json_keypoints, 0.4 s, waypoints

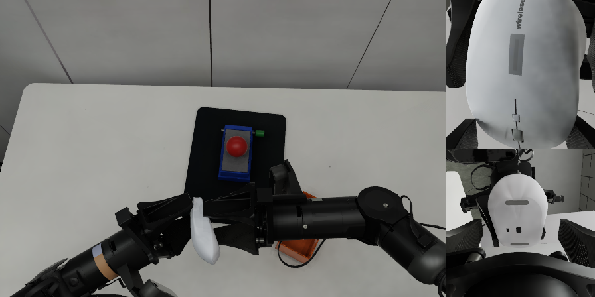R 149 25 379, -3 100 -9, 13 9 99, 89. L 166 61 369, 45 -86 22, -8 -29 -95, 57. Camera -11 13 952, 44 0 -90, 1 -100 0
{"right": {"points": [152.4, -94.5, 389.2, 141.6, 20.1, 325.2, 156.1, 29.9, 432.4]}, "left": {"points": [111.5, 164.2, 342.6, 163.0, 49.6, 332.6, 168.9, 71.8, 406.3]}}

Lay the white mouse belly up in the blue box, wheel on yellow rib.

{"right": {"points": [150.9, -90.5, 386.8, 139.4, 23.9, 322.7, 154.6, 34.0, 429.6]}, "left": {"points": [111.5, 164.2, 342.5, 163.5, 51.3, 338.2, 168.5, 70.1, 400.4]}}
